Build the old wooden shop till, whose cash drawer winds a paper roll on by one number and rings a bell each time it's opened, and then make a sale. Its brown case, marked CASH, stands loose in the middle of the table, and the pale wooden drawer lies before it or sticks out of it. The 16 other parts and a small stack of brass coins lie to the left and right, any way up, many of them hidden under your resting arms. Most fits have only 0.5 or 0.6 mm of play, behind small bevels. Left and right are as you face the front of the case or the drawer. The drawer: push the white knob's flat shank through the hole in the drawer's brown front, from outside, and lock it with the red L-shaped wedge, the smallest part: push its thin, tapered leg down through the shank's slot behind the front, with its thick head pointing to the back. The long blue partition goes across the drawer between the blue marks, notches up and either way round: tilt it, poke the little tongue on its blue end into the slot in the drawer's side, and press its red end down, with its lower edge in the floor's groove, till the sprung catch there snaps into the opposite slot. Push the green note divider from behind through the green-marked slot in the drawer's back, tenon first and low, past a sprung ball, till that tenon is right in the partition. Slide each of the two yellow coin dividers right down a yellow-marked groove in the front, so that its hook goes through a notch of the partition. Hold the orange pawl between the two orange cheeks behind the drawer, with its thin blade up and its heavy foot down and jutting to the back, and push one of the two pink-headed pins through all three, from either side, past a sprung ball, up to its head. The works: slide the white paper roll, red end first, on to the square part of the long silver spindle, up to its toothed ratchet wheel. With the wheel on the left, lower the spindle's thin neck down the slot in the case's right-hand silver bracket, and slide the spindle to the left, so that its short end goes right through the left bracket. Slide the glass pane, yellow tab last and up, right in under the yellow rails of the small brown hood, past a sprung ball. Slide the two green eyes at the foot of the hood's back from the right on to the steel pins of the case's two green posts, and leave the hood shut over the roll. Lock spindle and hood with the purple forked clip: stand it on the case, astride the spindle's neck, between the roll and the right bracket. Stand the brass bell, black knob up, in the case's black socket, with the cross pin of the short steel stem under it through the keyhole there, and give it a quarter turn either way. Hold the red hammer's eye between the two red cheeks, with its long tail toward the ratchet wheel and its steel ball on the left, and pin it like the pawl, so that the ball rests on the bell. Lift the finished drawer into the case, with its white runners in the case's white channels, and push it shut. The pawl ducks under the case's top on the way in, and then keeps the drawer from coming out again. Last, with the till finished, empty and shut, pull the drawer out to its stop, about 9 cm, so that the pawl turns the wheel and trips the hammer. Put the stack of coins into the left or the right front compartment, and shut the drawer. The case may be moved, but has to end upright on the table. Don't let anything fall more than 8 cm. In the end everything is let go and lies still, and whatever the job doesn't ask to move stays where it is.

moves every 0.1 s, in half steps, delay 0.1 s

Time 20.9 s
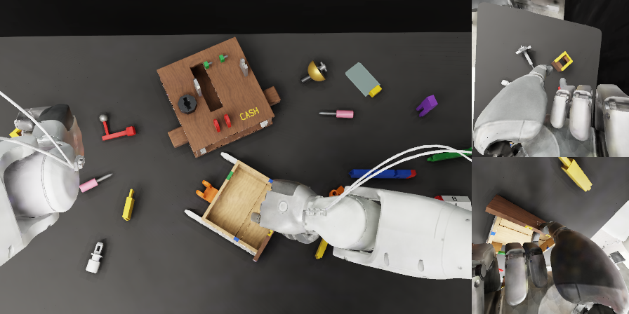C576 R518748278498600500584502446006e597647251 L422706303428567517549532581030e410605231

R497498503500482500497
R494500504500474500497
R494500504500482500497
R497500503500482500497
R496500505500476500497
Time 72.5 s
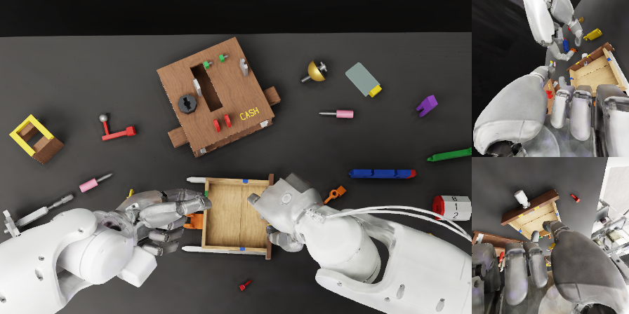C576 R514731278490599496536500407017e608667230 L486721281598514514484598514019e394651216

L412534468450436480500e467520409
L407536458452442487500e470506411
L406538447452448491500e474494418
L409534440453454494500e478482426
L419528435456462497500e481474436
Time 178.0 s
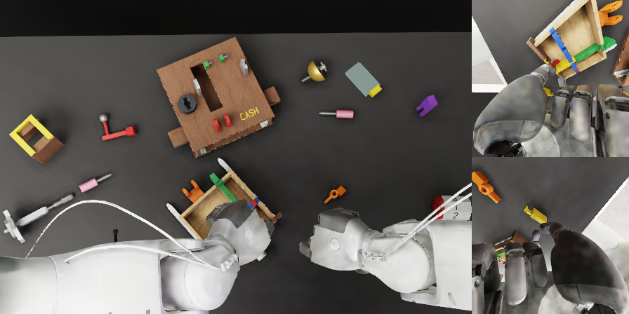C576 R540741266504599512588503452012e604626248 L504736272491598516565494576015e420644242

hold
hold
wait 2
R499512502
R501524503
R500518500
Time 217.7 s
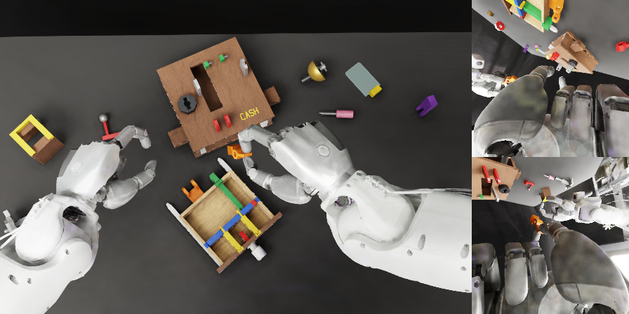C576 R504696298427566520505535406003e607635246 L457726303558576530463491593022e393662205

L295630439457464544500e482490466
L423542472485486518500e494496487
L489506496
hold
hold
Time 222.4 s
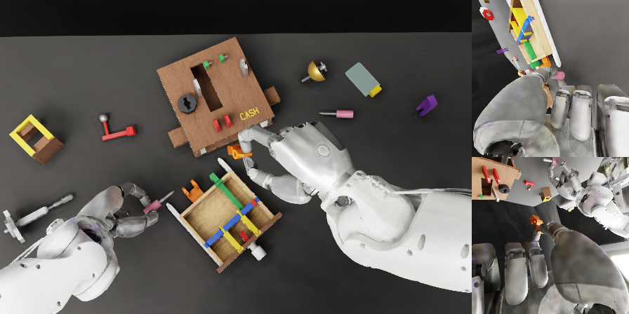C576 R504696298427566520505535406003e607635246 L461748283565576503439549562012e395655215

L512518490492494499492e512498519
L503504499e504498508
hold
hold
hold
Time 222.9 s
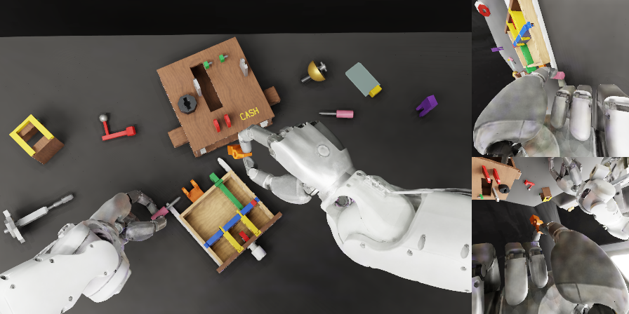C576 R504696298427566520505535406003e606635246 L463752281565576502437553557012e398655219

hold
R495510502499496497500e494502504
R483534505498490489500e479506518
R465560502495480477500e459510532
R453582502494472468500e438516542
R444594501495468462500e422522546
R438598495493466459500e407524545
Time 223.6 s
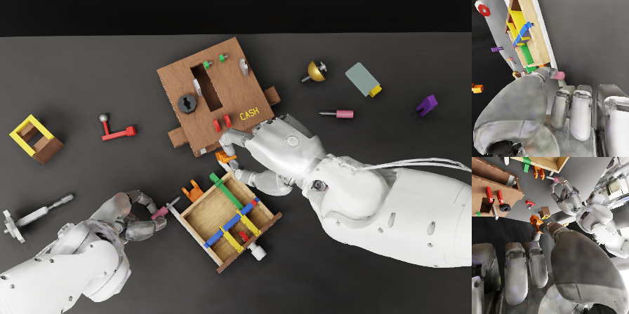C576 R496711300440580507527528408003e596638253 L463752281565576502437553557012e398655219

R435592492493468461500e401526539
R436582488492470463500e400528530
R442566483491472467500e406524519
R449550484493478472500e418520511
R459534485494484481500e437516505
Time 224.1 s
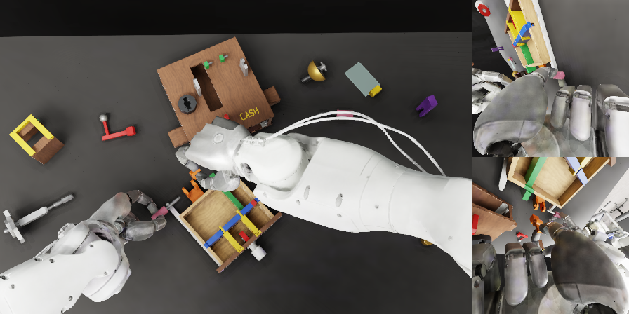C576 R480734298475596487559504419003e571644261 L463752281565576502437553557012e398655219

R474518489495490490500e461510501
R489506494e487504500
R497500497
hold
hold
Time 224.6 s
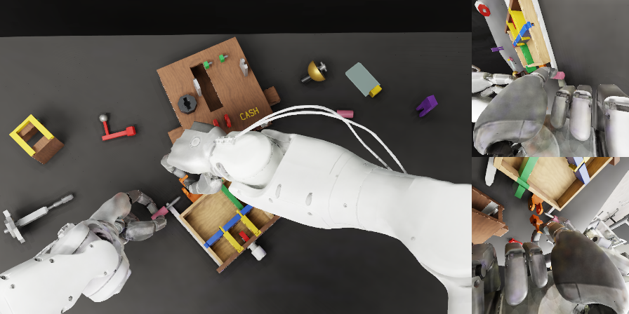C576 R477737297480597484562499422003e564646262 L463752281565576502437553557012e398655219

hold
R501502498
R501506498
R501508498
R501508498498502499500
R501504498
R501504498
R501506498
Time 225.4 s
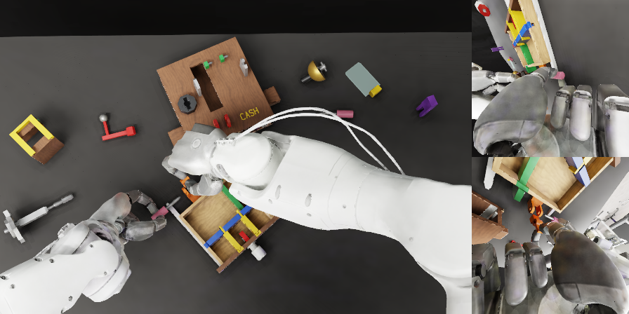C576 R477738296481597483561499421003e563647261 L463752281565576502437553557012e398655219

R501508498
R501506498
R501506498
R501508498
R501508498
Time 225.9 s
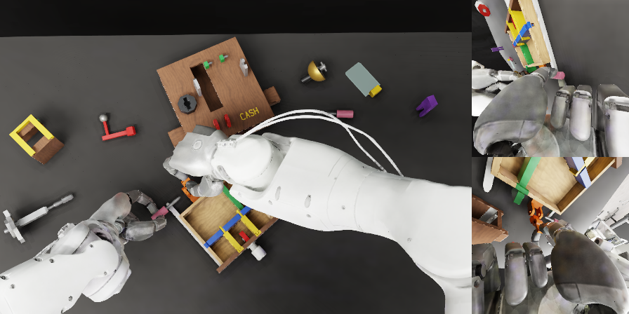C576 R477740296481597483561498421003e563648261 L463752281565576502437553557012e398655219

R501504498
R501504498
R501508498
R501508496
R501506496
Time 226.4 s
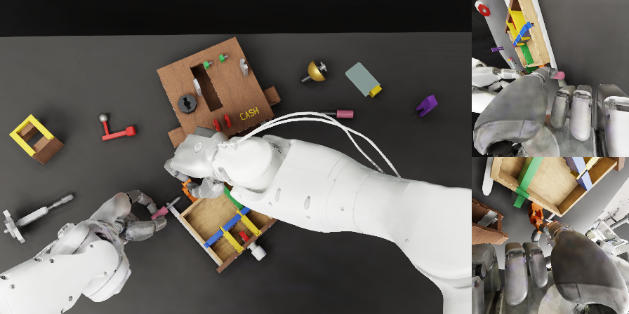C576 R477741296481597483561498421003e563649261 L463752281565576502437553557012e398655219

R501506498
R500508500
R500508500
R501508498
R501508498
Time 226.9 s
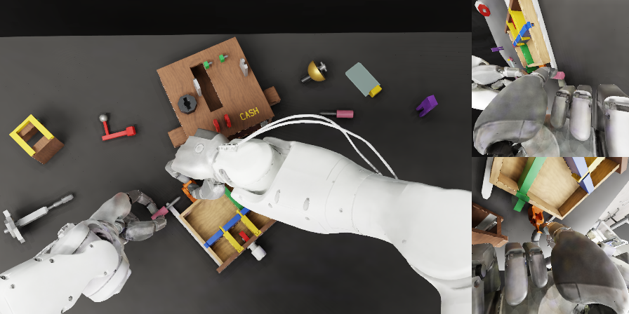C576 R478743295481597483561498421003e563650261 L463752281565576502437553557012e398655219

R500506500
R498506499
R499508497
R501508498
R500504500
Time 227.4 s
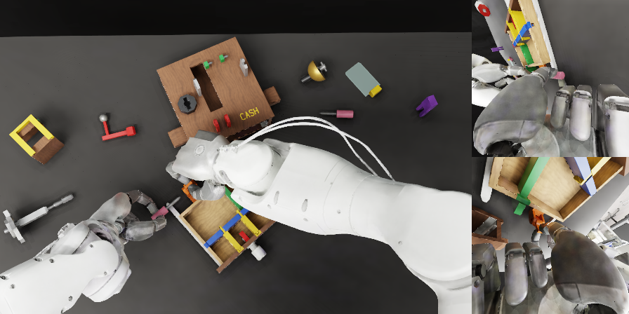C576 R478745295481597483561498421003e562651260 L463752281565576502437553557012e398655219

R498504499
R499506497
hold
hold
hold
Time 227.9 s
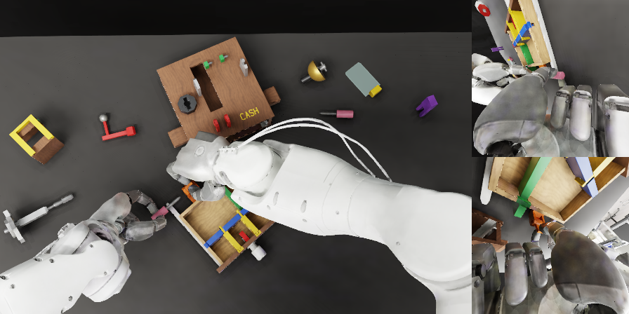C576 R478746295481597483561498421003e562652260 L463752281565576502437553557012e398655219

hold
L504500501
L505500504501498503492
L505500504
L507500505
L505500504e510486520
L504500506e511482523
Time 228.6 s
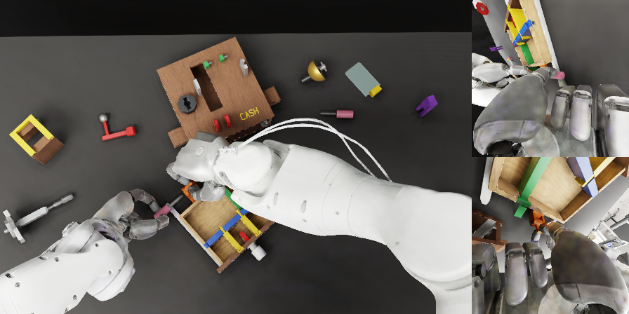C576 R478746295481597483561499421003e562652260 L465752282564577502436552556012e399655221

L507496511
L507500505
L505500504
L504500506e509488516
L504500506e512484521
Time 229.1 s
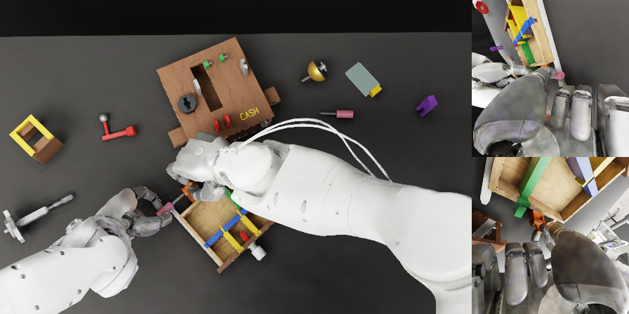C576 R478746295481597483561499421003e562652260 L466752283564577503436552557012e401653224

L508498507
L505498504
L503500503
L505500504
L507500505e513488517
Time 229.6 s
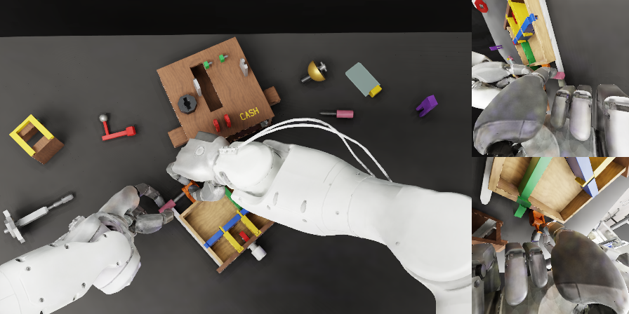C576 R478746295481597483561499421003e562652260 L467752285564577503436552557011e403651227

L507500505e514484520
L506498506
L505500504
L505500504
L500500500
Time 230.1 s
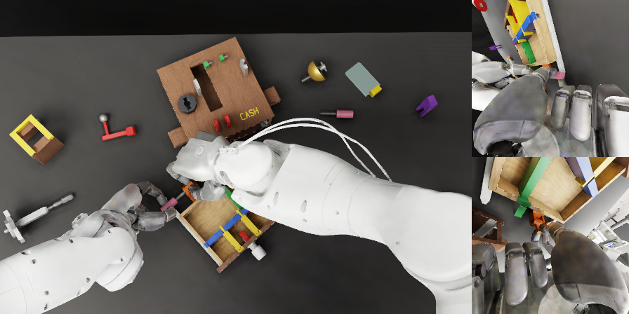C576 R478746295481597484561499421003e562652260 L468752286564577503436552556011e405650230

L500500500
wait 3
L504498501499502502492
L507498505
L505498504
L506498502
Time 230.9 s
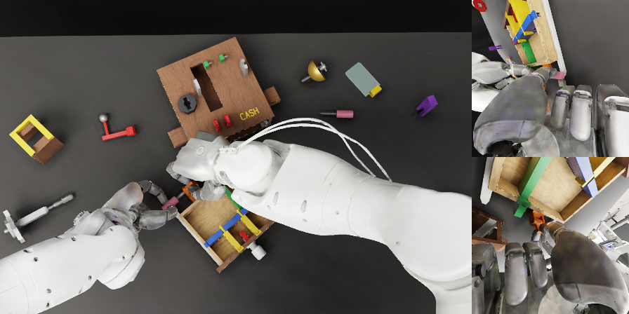C576 R478746295481597484561499421003e562652260 L468752286563577502436551557011e405649230

L507498505e515486518
L509500505e516484521
L508498507
L507498505
L507498505
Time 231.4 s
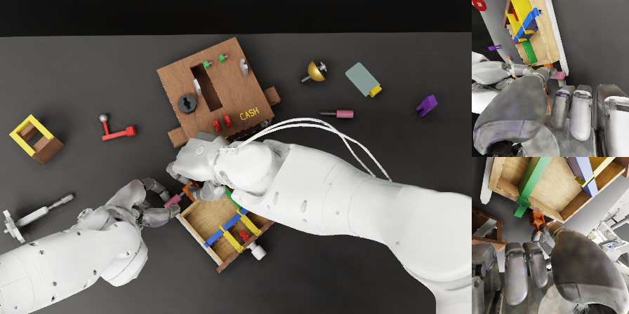C576 R478746295481597484561499421003e562652260 L469752287563577502436551557011e408648233

L509500505
L509500505e514490514
L507498505e514488516
L500500500
L500500500
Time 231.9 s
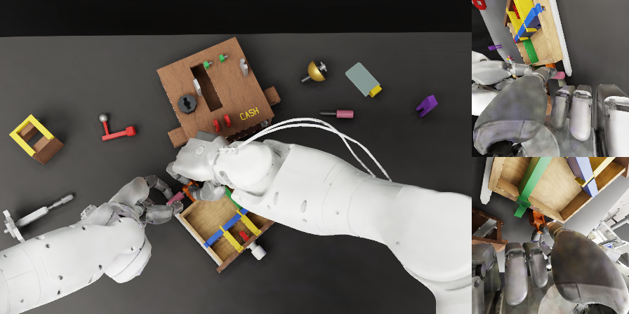C576 R478746295481597484561499421003e562652260 L471752288563577502436551557011e410646235

hold
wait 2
L502500501497500503492
L504500501496500505492
L505500504
L507500505
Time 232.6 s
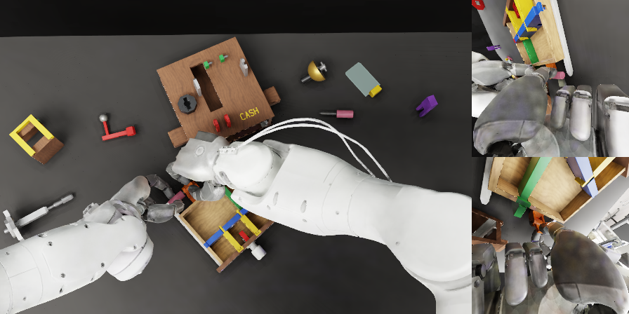C576 R478746295481597483561499421003e562652260 L471752289562578501435551556011e411646236

L507500505
L505500504e514488514
L500500500
hold
hold
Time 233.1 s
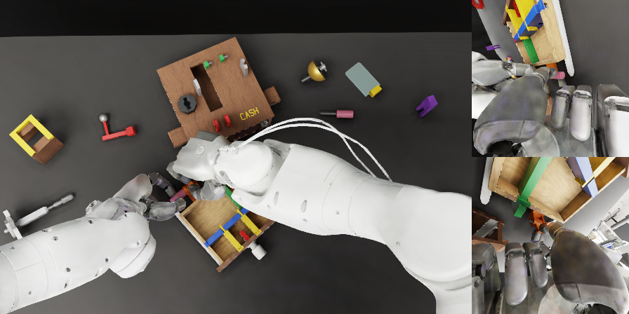C576 R478746296481597484561499421003e562652260 L472752289562578501435551556011e413645238

hold
R498500499500498500514 L500500500500500500515
R500500500500498500514 L500500500500500500515
R499500497499500502507 L500500500500500500508
R501498503
hold
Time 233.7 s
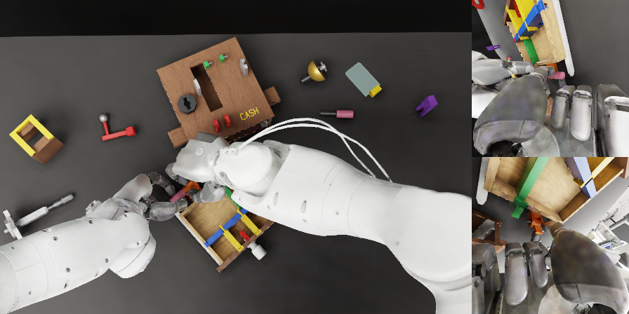C576 R478746295480597483562498421011e562652260 L472751289562578501435551556020e412644238

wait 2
R503484503 L489488500
R506466506 L479474499
R507460509 L472468501
R508460507 L472468501
R507478505 L485482501
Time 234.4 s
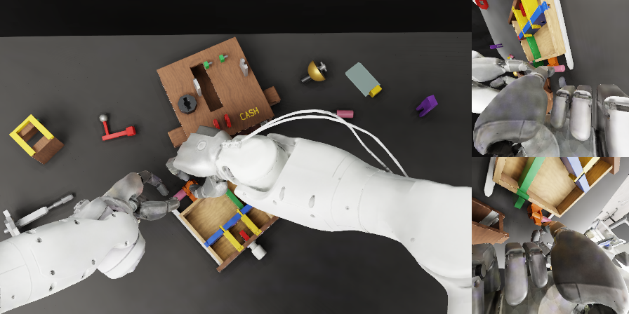C576 R479738296480596483562499421012e565648261 L467745289562578501435551556020e409640236

R503496503 L495496502e503488503
Le506492506
hold
hold
hold
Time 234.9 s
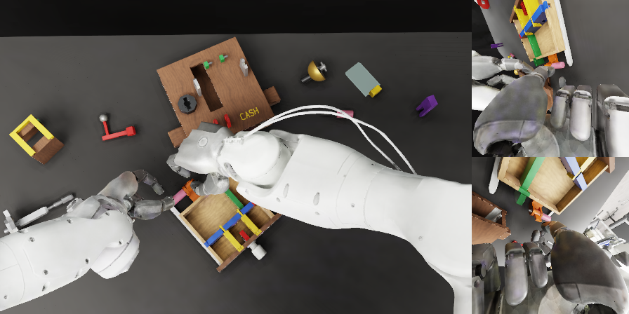C576 R479737297480596483561499421012e568646261 L467745289562578501435551556020e409638236

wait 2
R529506485497498501500e526496499
R592518446492498510500e582490489
R629518414489498519500e622484474
R601508421489500517500e599488472
R541500468495502509500e541494485
R507498498
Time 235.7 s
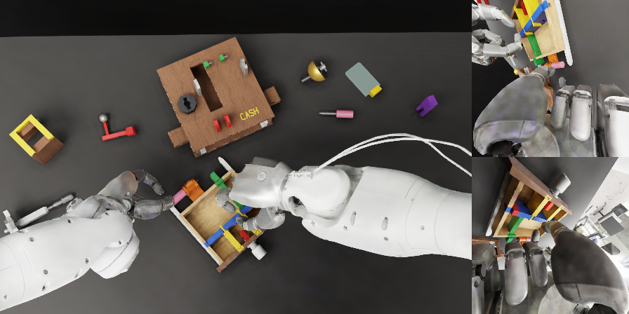C576 R500741281470592475562500422012e585644257 L467745289562578501435551556020e409638236

hold
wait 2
R497510497
R494518494
R494518494
R495518496
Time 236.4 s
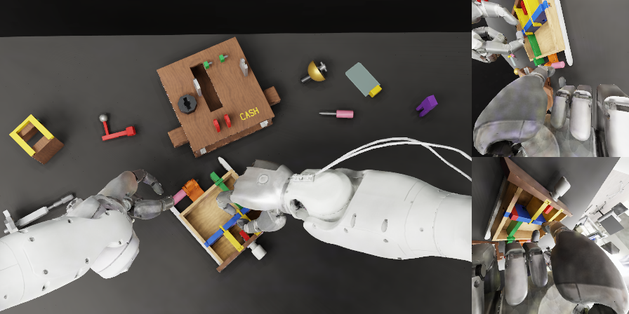C576 R500743280469592475562500422012e585645257 L467745289562578501435551556020e409638236

R495518496
R495516496
R495514496
R497514497
R497514497
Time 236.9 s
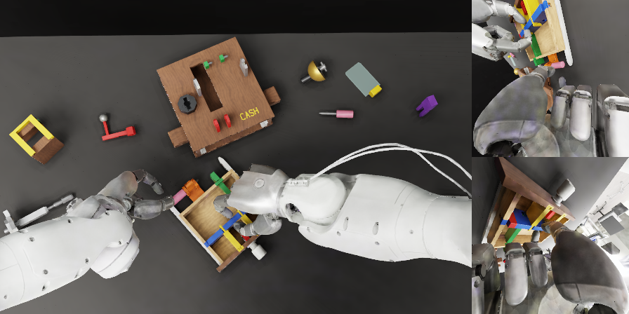C576 R499747279469592475562500422012e583648257 L467745289562578501435551556020e409638236

R497510497
R499504497501500498487
R500502500501500498487
R500500500500500500495
R502500501500500500495
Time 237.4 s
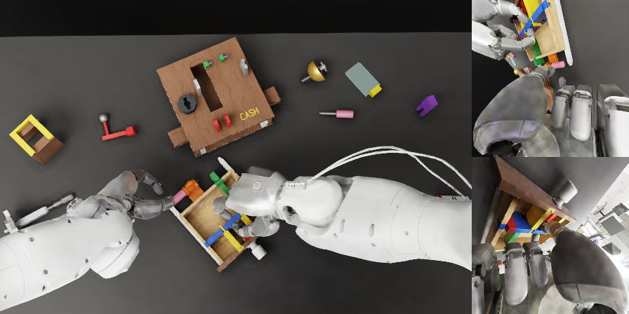C576 R498748279470592476562500422008e582649257 L467745289562578501435551556020e409638236

R502500501500500500495
R500478500
R500456500
R501470504
R501492504
hold
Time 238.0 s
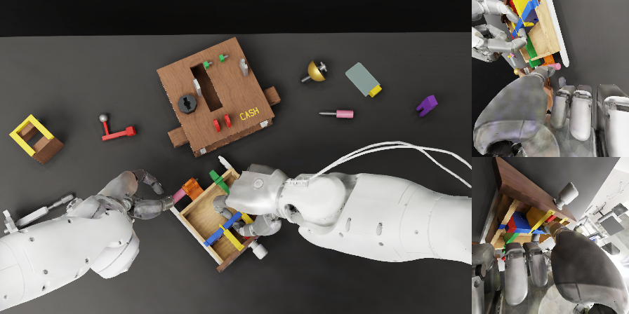C576 R498743279470592475562500422008e584646257 L467745289562578501435551556020e409638236

hold
R508500507500506500495
R517502517502510501495
R520504520503512503495
R519504518501514503495
R511502510500508500495
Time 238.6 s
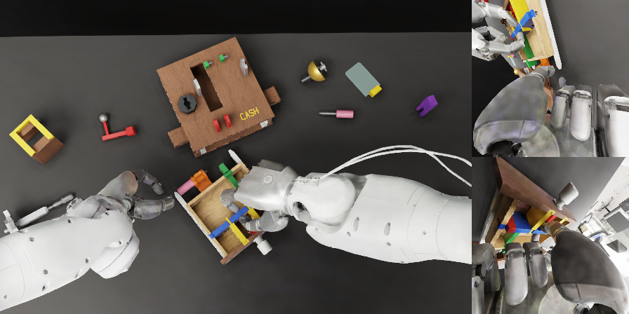C576 R502744282467592479556501417008e587646256 L467745289562578501435551556020e409638236

R509502510502506501495
R514502514501508503495
R516502514501510503495
R513502511502510501495
R511502510502508501495
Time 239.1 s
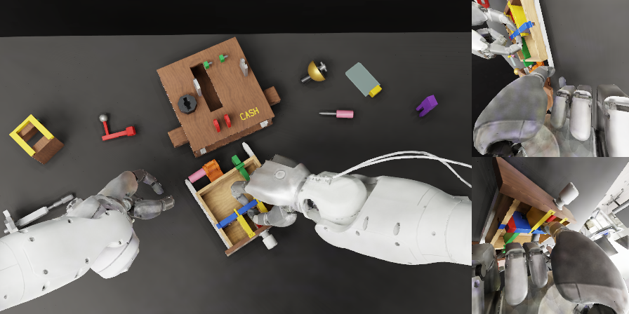C576 R506744286465592483548502413008e589646255 L467745289562578501435551556020e409638236

R511502510502506501495
R509502510500506500495
R508500507499506502495
R506500506501504503495
R506502506502504501495
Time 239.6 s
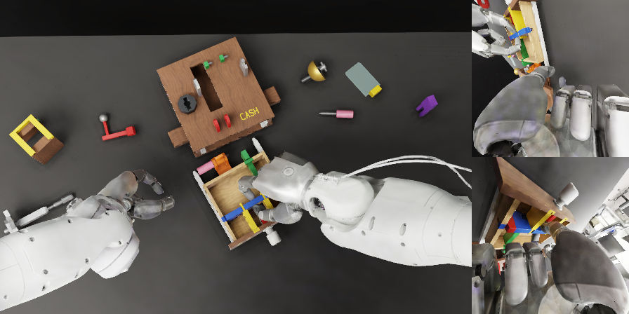C576 R508745288463592485544503410008e591647254 L467745289562578501435551556020e409638236

R506502506502504501495
R506500506502504501495
R506500506500504500495
R504500506
R504502506500504500495
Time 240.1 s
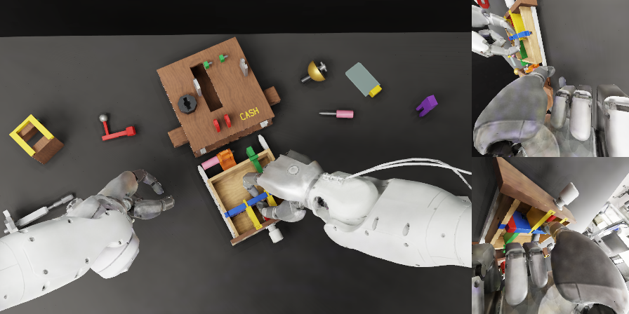C576 R510745289463592487541504409008e592647254 L467745289562578501435551556020e409638236

R505502504
R505500504502504501495
R504500506
R504500506501504503495
R505500504
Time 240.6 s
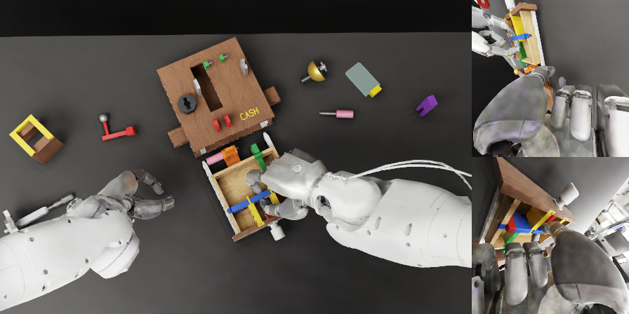C576 R511745291462592489538505408008e592647253 L467745289562578501435551556020e409638236

R505502504500502500495
R504500506500504500495
hold
hold
hold
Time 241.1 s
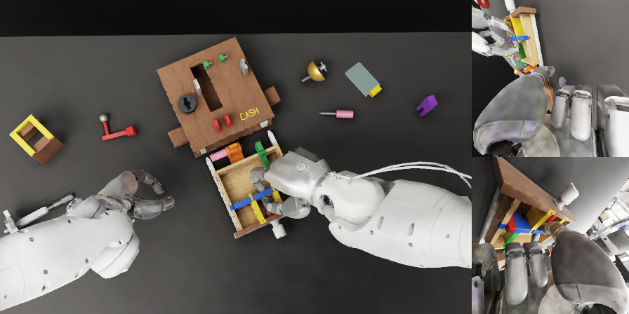C576 R512745292461592490535505407008e593648253 L467745289562578501435551556020e409638236

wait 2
R499500502
R498500506
R495500507502498501495
R496500505
R497500503
R496500505
R496500505
